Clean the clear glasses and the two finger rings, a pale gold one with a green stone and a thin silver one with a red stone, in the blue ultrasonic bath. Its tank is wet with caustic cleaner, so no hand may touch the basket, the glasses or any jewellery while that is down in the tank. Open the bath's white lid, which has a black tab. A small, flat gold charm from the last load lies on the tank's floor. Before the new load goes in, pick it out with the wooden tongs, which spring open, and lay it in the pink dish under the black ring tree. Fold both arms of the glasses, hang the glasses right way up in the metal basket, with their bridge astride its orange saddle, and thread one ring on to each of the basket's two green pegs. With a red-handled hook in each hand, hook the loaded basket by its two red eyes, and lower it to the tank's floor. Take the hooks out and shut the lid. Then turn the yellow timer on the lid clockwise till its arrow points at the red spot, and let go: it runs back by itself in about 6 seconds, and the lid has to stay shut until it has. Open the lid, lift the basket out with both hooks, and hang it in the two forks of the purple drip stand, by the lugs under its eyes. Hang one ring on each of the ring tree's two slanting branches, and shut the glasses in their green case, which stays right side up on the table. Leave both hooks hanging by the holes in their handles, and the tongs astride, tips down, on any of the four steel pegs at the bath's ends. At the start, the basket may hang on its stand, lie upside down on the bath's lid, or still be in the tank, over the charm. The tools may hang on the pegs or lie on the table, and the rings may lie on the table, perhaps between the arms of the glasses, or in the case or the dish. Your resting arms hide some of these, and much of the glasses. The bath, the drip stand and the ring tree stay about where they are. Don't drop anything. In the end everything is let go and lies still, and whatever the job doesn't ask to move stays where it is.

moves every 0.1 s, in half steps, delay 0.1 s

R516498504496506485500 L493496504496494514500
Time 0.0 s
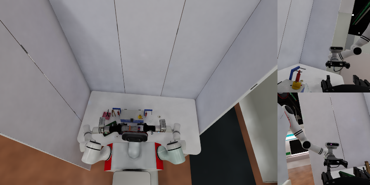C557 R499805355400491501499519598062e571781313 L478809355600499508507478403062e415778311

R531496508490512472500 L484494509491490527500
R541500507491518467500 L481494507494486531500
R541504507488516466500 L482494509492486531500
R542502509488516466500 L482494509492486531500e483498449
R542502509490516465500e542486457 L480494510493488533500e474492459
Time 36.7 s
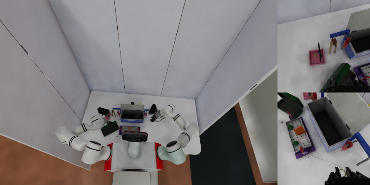C557 R532834386469594516545500589020e591757331 L433825375507593537594506467033e382744317

R433482461501484502500 L480514437487516504494e483490469
R456488475500490500500 L486510458492510502500e489498476
R452494478500490500500 L488522466492508502505
R441496475500486500500 L488536464490514503505
R424496465501482502500 L483546453488514503500
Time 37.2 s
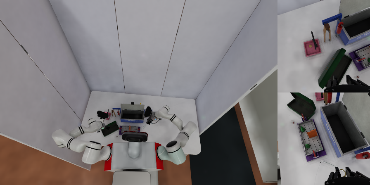C557 R519832377468594512534500594020e586758334 L430830362509596526589504454029e379742311

R450496479501490502500e473516506 L488528470494508502500
R450496477501490502500e471518506 L490534478494506502500
R441498473501488502500 L490548480492510502500
R425496463501484502500 L491560469490510501500
R450496479501490502500 L495538481496506499500e504522484
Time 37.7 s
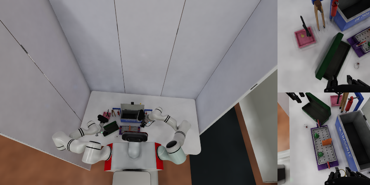C557 R505832370467594508524500597020e578761337 L428842355509598519584502446030e379745308

R448498479501488502500 L496528485496504499500e504520484
R437502476501484502500 L494530487496506499500
R422500468499482502500 L495536483494506500500
R449498481501488502500 L496526487
R446504486501486502500 L501510496
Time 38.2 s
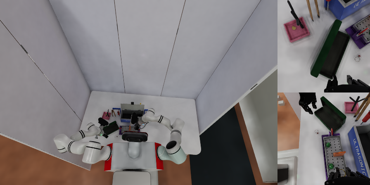C557 R493832365465594504514500599020e569762341 L426848351510598514582500442030e380748306

R437512489501482502500
R418510483501478504500
R444506485499486504500
R449508487499486504500
R451514495501484502500
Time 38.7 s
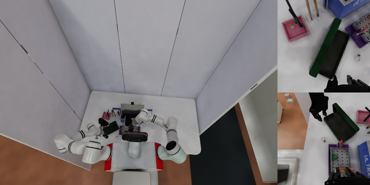C557 R480836363464593500500500600020e558762343 L426849351511598514581500442030e381749306

R444510493499484504500
R452506493499488504500
R463504494499492504500
R473508493499494502500e484488509
R484512496e492486508
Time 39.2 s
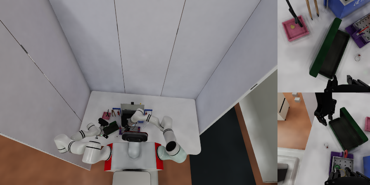C557 R471839362463593496489500599020e550761344 L426849351510598514582500442030e381749306

R489508499
R492508500501498502500
R491510498
R488510495
R488510495
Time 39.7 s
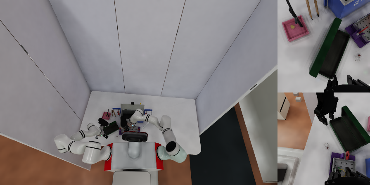C557 R470843363463593495488500599020e548760345 L426849351510598514581500442030e381749306

R490504494e498488509
R493500496e501486510
R494494502
R496496501
R496496499
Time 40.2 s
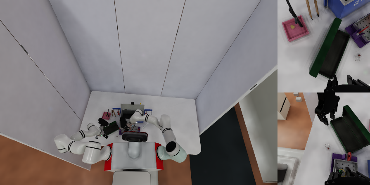C557 R469844362463593495487500599020e547759345 L426849351510598514581500442030e381749306

R496496499
R496498499
hold
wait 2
R500504500500498500500
R502510499
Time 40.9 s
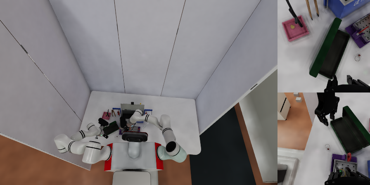C557 R469844362463593495487500599020e547759345 L426849351510598514581500442030e381749306

R501516498
R501518496
R501518498
R500514500e497492505
R500514500e496490507
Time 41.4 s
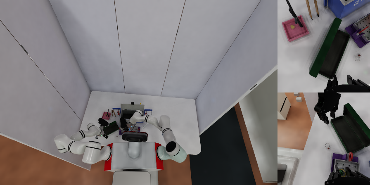C557 R469848361463593495487500599020e547759345 L426849351510598514581500442030e381749306

R499512504
R502514501
R501508498500498500514
R501504498500498500509
R502502499500500500506
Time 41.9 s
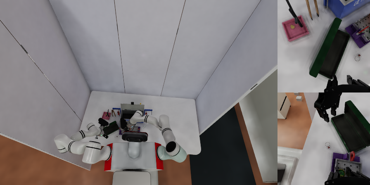C557 R469849362463593495486500599029e546759345 L426849351510598514581500442030e381749306

hold
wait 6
R500480500
R500458500
R513446511
R530446519
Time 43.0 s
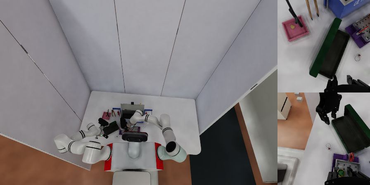C557 R469844362462593495486500599029e548757347 L426849351510598514581500442030e381749306

R545448527 L511500501499512504500
R551450527 L521500500498522507500
R544460525 L523498502497522505500
R544460523 L525498501497522505500
R546454522 L531500500496524507500
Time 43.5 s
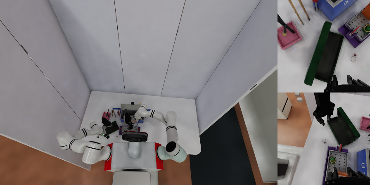C557 R479832367463593495486500599029e558751350 L430849351508599511573502432030e383749312

R539462522 L529500498495520505500
R534468517 L532500502495524505500
R530468512 L533500499496526507500
R524476512 L533500499497520505500
R512490505 L525500499497518505500
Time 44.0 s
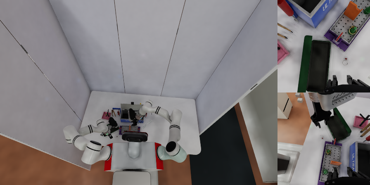C557 R488824371463593495486500599029e565746351 L438849351505600507557503418030e389751322

R502496499 L523500500495520505500
L525500499495518504500
L516500500497512503500e518510514
L512500499497512503500e515510510
L513498501499512502500
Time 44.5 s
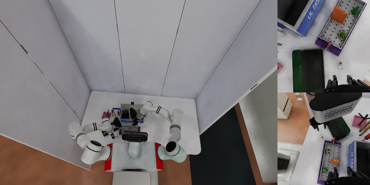C557 R489823372463593495486500599029e566745351 L443849351502600503544502410030e395753328

L515498500499512502500
L512500499497512503500
L512500499497512503500
L508500500498508501500
L504500499
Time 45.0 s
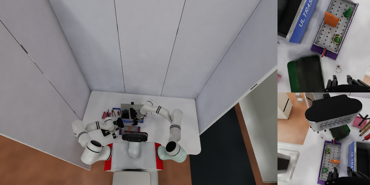C557 R489823372463593495486500599029e566745351 L447849351500600501534501406030e398754332

hold
hold
hold
L502518501
L505532503
L506526498
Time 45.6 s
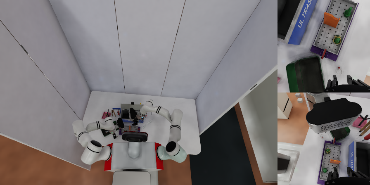C557 R489823372463593495486500599029e566745351 L447852352500600501533501406030e399755332

L506520498
L504522501
L504522499
L504512499
L501510498
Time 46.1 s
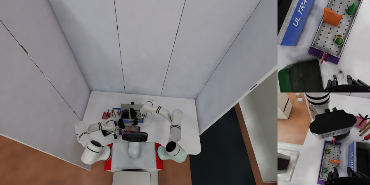C557 R489823372463593495486500599029e566745351 L448857352500600501533501406030e401757331

L501512498
L499514498
L501514498
L499510498
L501508498
